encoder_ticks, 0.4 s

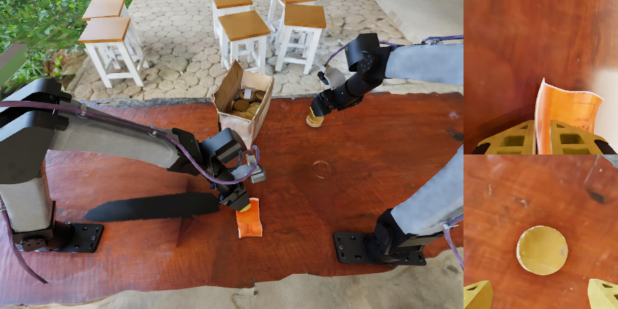R joints 7 101 71 -36 -7 -16, 402 -331 86, 38 17 -91, 41 -91 0, 63. L joints -68 122 76 -14 33 -13, 97 -78 20, -35 -60 -72, -78 -25 58, 5. Camera -91 -58 552, 55 4 -84, 4 -100 -2
2125,3194,2854,1635,1969,1870,63,1277,3434,2912,1891,2426,1896,5

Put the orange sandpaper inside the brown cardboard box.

2125,3194,2854,1635,1969,1870,64,1295,3363,3024,1693,2379,1936,1
